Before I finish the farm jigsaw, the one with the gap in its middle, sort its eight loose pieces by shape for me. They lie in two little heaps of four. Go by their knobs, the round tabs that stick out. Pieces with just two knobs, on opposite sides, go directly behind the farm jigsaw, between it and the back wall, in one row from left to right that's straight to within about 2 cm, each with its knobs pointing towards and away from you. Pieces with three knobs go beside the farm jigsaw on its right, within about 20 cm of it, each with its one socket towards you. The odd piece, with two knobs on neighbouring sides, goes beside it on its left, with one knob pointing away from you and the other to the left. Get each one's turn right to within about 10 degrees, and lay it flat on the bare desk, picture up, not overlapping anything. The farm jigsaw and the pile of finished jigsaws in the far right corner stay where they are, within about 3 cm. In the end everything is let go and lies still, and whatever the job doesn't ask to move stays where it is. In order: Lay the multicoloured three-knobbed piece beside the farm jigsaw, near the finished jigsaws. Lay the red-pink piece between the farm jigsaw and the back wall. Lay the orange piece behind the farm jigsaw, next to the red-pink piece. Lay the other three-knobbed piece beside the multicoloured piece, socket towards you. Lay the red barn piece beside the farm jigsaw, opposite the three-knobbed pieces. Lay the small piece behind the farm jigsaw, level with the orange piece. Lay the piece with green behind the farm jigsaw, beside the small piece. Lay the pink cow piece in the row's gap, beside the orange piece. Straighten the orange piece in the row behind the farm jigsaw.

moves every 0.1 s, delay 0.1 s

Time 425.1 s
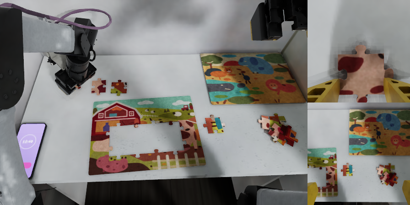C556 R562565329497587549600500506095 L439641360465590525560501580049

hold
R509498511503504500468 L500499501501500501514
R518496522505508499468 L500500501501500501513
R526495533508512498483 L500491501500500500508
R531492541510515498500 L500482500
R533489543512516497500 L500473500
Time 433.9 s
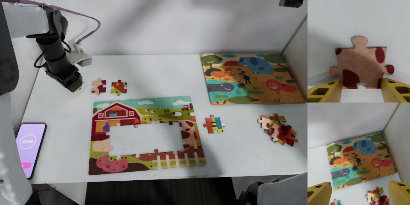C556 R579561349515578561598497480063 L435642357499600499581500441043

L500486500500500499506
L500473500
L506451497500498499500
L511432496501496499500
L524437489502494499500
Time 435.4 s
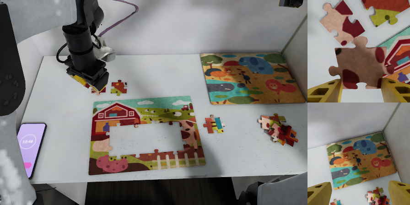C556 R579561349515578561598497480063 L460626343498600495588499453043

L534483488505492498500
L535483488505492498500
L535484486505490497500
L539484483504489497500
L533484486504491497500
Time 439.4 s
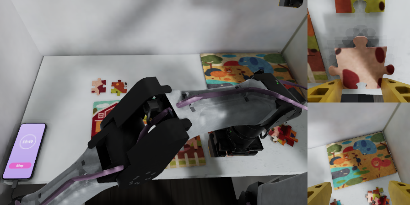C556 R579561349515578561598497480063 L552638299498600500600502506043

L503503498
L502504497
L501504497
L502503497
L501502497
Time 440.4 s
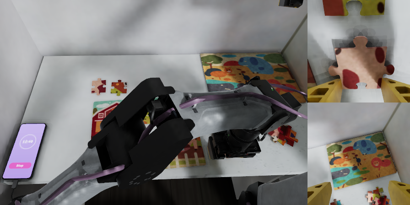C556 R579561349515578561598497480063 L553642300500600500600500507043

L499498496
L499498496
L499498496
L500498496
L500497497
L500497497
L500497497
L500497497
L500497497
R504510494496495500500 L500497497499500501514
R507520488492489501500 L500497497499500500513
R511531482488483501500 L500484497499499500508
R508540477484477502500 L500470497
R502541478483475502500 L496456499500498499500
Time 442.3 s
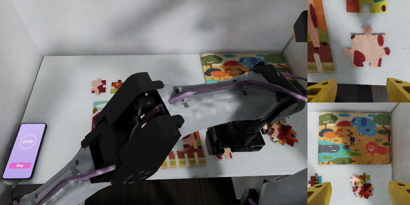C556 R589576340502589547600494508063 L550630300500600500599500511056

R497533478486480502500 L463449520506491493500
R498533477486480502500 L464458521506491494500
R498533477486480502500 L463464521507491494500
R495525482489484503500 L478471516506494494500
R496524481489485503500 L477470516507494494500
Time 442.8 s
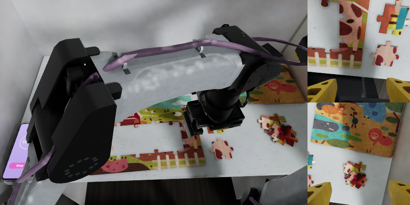C556 R593586335497594533595493529063 L533616308504600504597495524056

R497526480488484502500 L475468517508494493500
R499530476486483501500 L467466519508493494500
R497526479488487502500 L475467517507495494500
R498525478488486501500 L475466518508495494500
R500525478488486500500 L472469516508496495500
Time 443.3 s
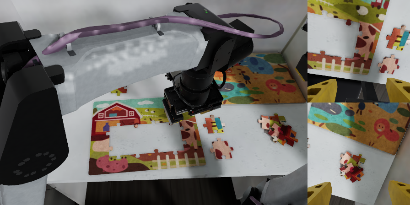C556 R595593331495597525590494543063 L524609314509599510594489533056

R502529476486484499500 L465469517508495495500
R500525479488487500500 L473471515507496496500
R500525479488487499500 L473469517508496495500
R502524478489486498500 L472470516508497496500
R504528477488484498500 L465468517508496496500
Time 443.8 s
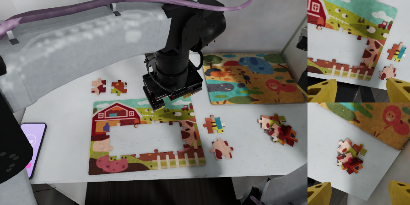C556 R597600326497599515583494556063 L513604320511598514591485539056

R502522480489487499500 L472471514508497496500
R502522481489487499500 L471470513508497496500
R502524480489486498500 L470472512508497497500
R503528476488484497500 L465470515508496497500
R501523479489488499500 L472473512507497497500
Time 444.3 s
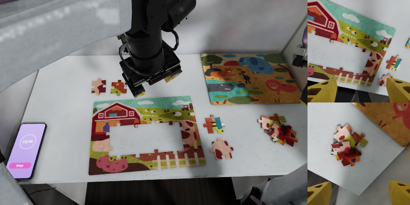C556 R601608321501600506574495568063 L501597327513597521586479546056

R502522480490487498500 L471472511508498497500
R503523481490486497500 L470472511508498498500
R503529477489484496500 L464469513508497497500
R501521480490488498500 L471473510507497498500
R501521483491488497500 L473471509507498498500
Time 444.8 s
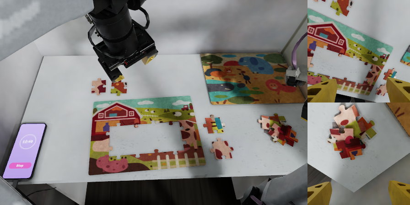C556 R603615317507600499564496577063 L490591333513595527582475551056

R502522485492488497500 L473468510508498497500
R500528482491488497500 L469464513509497496500
R498522484492490498500 L474465511509498496500
R498519487494493500500 L479466508509499497500
R497516490495495501500 L484469505508501497500
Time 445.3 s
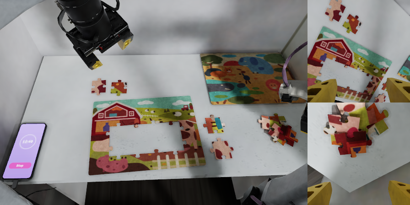C556 R605622314513599495556497583063 L478587339511594531578472556056

R495517489495496502500 L485471505508501497500
R493517488494497503500 L484471505508500497500
R492516488494498504500 L488472504508500497500
R492514488494498504500 L494477501508501497500
R492512487494498504500 L498483499507502498500
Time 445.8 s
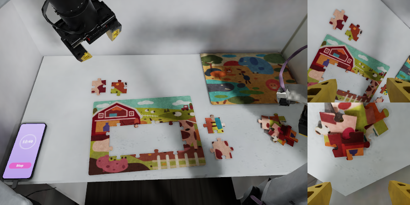C556 R607626315516599496554495584063 L473584341511593534576470557056

R491512486494498504500 L500487498506502498500
R491512486494498504500 L500491499506502498500
R490513486493498505500 L500494500506502498500
R491511487493498505500 L500491500507502498500
R491510486493498505500 L501486501507502497500
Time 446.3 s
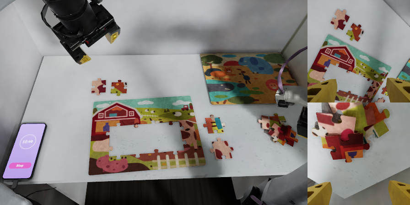C556 R607627315516599497554494584063 L472586341511594533576471557056

R491508486494498504500 L501483502508502497500
R491507486494498504500 L501482502507502497500
R490507486494498504500 L500483501507502498500
R490506486494499504500 L500483500506502498500
R490506486494499504500 L500483500507502498500
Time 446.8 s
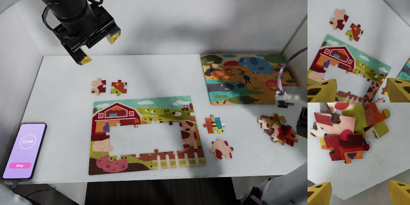C556 R607628315516599497553494584063 L473586341512593534576470557056

R490506486494499505500 L500483500507501498500
R490506486494499505500 L500483500506501498500
R490506485493499504500 L500484500506501498500
R490506486493498504500 L500484500506501498500
R490506486493498504500 L500484500506501498500
R489506486494498505500 L500484500506501498500
R489506486494498505500 L500484500506501498500
R489506486494498505500 L500486501506501498500
R490506486493498504500 L500489501504501499500
R490506486493498504500 L500495502
R490506486494499504500 L500499502
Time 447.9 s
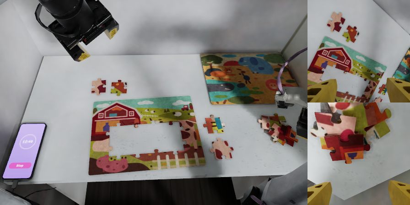C556 R607628315516599497553494584063 L473582340513591539576466555056

R490505487494499504500 L500499502
R490505487494499504500 L500499502
R491504488495499504500 L500499502
R491504488495499504500 L500499502
R491504488494499504500 L500499502
R491504488494499504500 L500499502
R491504488494499504500 L501499502
R491504488495499504500 L501499502
R492504488495499504500 L501499502
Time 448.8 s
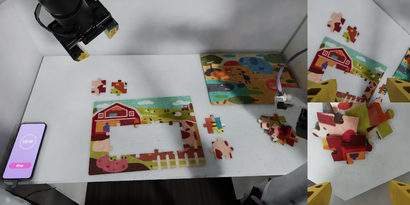C556 R607629315515599496553495584063 L472582341513591539576465554056

R492504488494499504500
R492504488494499504500
R491504489494499504500
R491504489495499504500
R491504489495499504500
R491504489495499504500 L501502501
R491504489495499504500 L500503500
R491504489495499504500 L500503500
R492504490495499503500 L500503500
R494503492496499503500 L500503500
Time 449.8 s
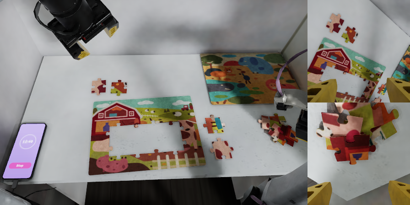C556 R606629313514599494553497585063 L473581341514591540576465554056

R496502495497499502500 L500503500
R498501497 L500503500
R498501498 L500503500
R499501499 L500502500
L500502500
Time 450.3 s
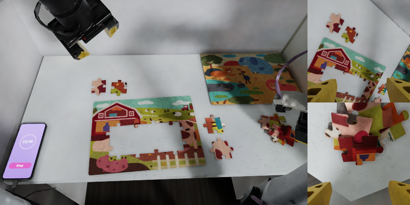C556 R605629312512599492553500585063 L473581341514591539576465554056

hold
hold
hold
hold
hold
hold
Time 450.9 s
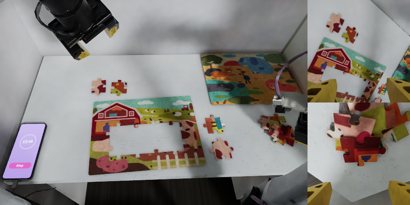C556 R604630312512599491553502585063 L473581341514591539576465554056

hold
R501507501
R500515502
R500522502
R500524502501501499500
R502519503
R503515504503501498500
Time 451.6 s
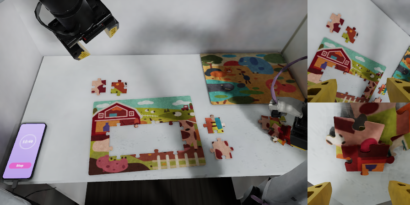C556 R604636311510599489552504585063 L473581341514591539576465554056

R503513504503502498500
R502513503502501498500
R501513502
R501513502
R501510502
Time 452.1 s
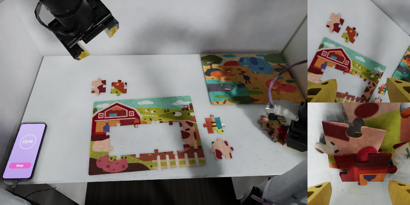C556 R604640311511599490552503585063 L473582341514591539576465554056

R501509502
R501507502
R501507501
R500506500
R500505500
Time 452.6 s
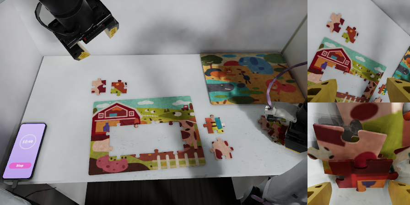C556 R604642312511599491552502585063 L473582341514591539577465554056

R500504500
R500504500
R500504500
R500504500
R500504500
R500504500
R499503500
R499503499
R499503499
R500503499
R500503499
R499503499
R499502500501501500495
R499501500501501500495
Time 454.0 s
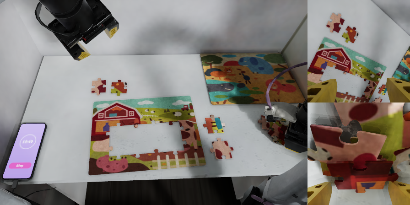C556 R605642312512599491552502585062 L473582341514591539577465554056

R499501499501501500491
R499500498500501500491
R498500497500501500491
R498500497500501500491
R498500497500501500491
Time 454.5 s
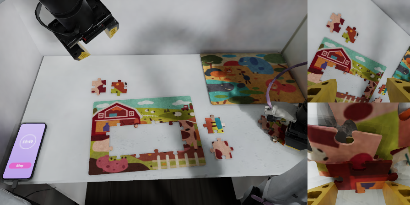C556 R605642312513599492552500585050 L473582341514591539577465554056

R498500497500501500492
R497500497500501500495
R498500497500501500506
R498500497
R498500497
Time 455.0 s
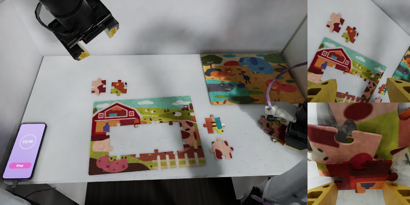C556 R605642312513599492552500585049 L473582341514591539577465554056

R498500497
R498500497
R498500497
R498500497
R498500498
R498500499
hold
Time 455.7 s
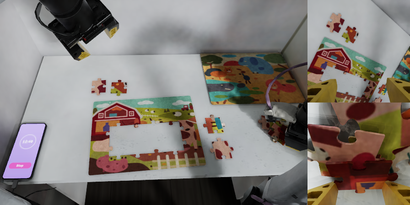C556 R605642312513599492553500585049 L473582341514591539577465554056

hold
R499488499
R499475499
R495454500499496501500
R494435505501491499500
R483440507503486498500
R468456502501481498500
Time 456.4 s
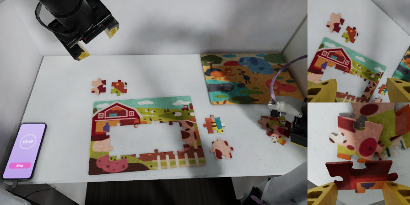C556 R603631312513599492551501586049 L473582341514591539577465554056

R461474495498481500500
R459487493496481500500
R460493493497481499500
R461494496499482499500
R460494498500482498500
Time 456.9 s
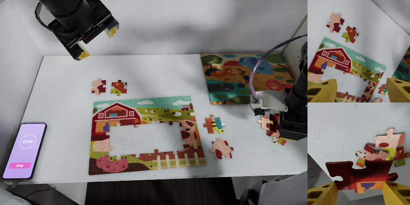C556 R587623311515599494528502596049 L473582341514591539577465554056

R461493500501483498500
R461494500501484498500
R461494499502485498500
R461494499502485498500
R462494500502486498500
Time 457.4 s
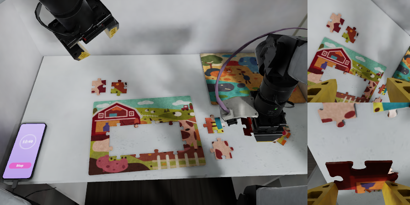C556 R567623310518598498500502600049 L473582341514591539577465554056

R462494500502486498500
R461495500502487498500
R461495500502487499500
R461495500502487499500
R460495501502487499500
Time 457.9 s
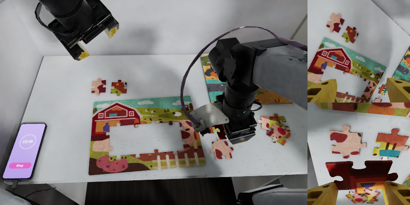C556 R551623309519598502478502598049 L473582341514591539577465554056

R460495502502487499500
R458494504503487499500
R456492507504486499500
R456491508504486500500
R455492508504486500500
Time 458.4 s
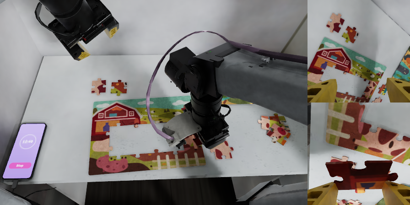C556 R533624307521598507455503589049 L473582341514591539577465554056

R454492507504486500500
R454492507504486501500
R453493507503486501500
R453493507503485501500
R452493507503485501500
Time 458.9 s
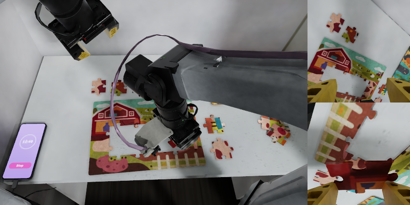C556 R518623307520597511439504579049 L473582341514591539577465554056

R452493505503484501500
R451493505503483501500
R452494505503482501500
R451494505503481501500
R451494504503481500500
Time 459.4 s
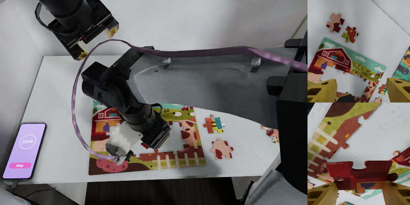C556 R500623307517597517424502565049 L473582341514591539577465554056

R451494504503481500500
R451494504503480500500
R452495503502480500500
R454495503502480500500
R452495502502480500500
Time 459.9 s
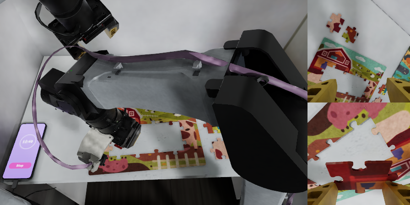C556 R482623307513597522412501547049 L473582341514591539577465554056

R452495501502479499500
R452495501502480499500
R453496501502479499500
R453497501502479499500
R455498501502480499500
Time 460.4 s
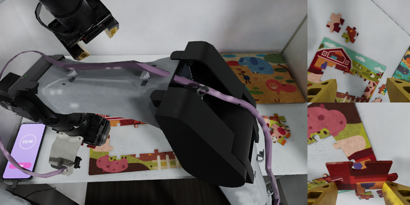C556 R462623306506596526403500524049 L473582341514591539577465554056

R458508500502479499500
R463518500502478499500
R467524500502479498500
R472525502503483500500
R476521504503487503500
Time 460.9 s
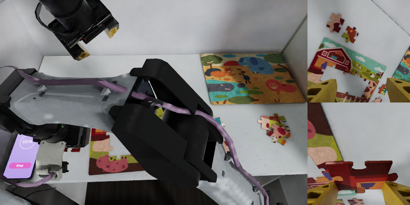C556 R452630305505596527400504504049 L473582341514591539577465554056

R482516505503490504500
R486516505503492503500
R488511505502494503500
R489510504502495503500
R490511504502496502500
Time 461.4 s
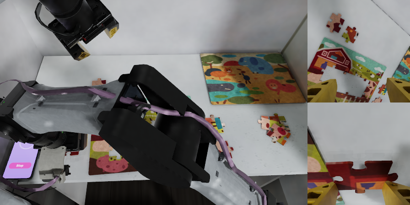C556 R449635306501596528400502496049 L473582341514591539577465554056

R491512503502497501500
R491511504502497502500
R492512503502497501500
R493512503501497501500
R492509503501497501500
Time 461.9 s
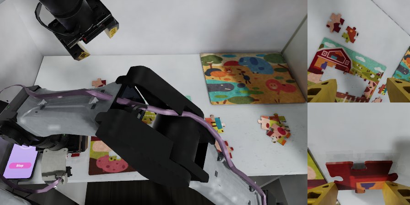C556 R449638306500596528400502495049 L473582341514591539577465554056

R492509503501497501500
R493508503501497501500
R493507503
R494506503
R493505503
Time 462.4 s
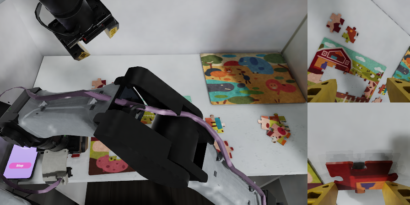C556 R449640306500596529400501494049 L473582341514591539577465554056

R493505502
R493505502
R494505502
R494505503
R494505503
R493504503
R493504502
R493504502
R493504503
R494504503 L494500502501502502500
R493504503 L489500503501504503500
R493504502 L486500504501505504500
R493504502 L488500503501506504500
R494504503 L491500502501506504500
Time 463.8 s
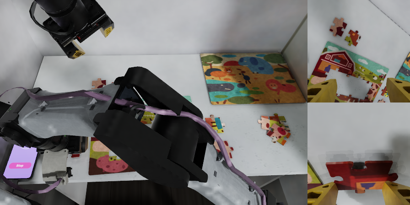C556 R449640306500596529400501494049 L469582342512591539579467552056

R494504503 L492500502501506503500
R493505503 L492500502501505503500
R493504502 L491500502501505503500
R493504502 L493500502501505503500
R493504502 L496500501501504502500
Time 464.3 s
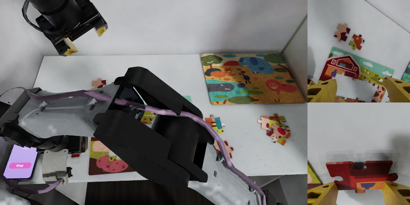C556 R449640306500596529400501494049 L466582343511591540582469548056

R493504503
R494504503
R494503503
R493501503
R493501502
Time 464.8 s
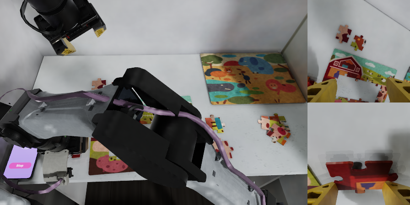C556 R449641306500596529400502494049 L465582343510591540584471546056

R494501502
R494501503
R494501503
R494501502
R494501502
R494501502
R494501502
R494501502
R494500502
R495499502
R495497502
